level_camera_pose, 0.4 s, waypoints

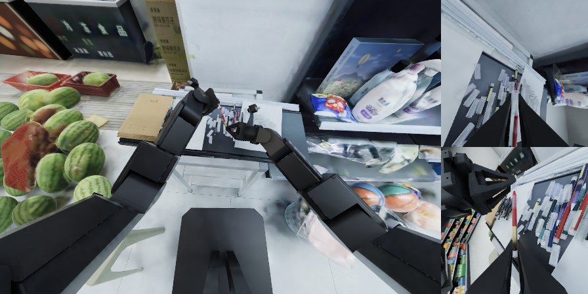R 39 451 337, -76 40 51, 62 69 37, 8. L -13 421 454, 48 60 64, 72 -69 10, 11. Base. Camera 531, 1 88 48, 100 -1 0
R510613334424540551562569537008 L497605363548560564572431510011 B500500500

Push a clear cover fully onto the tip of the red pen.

R510613334424540551561569538003 L498606358548560564572432510007
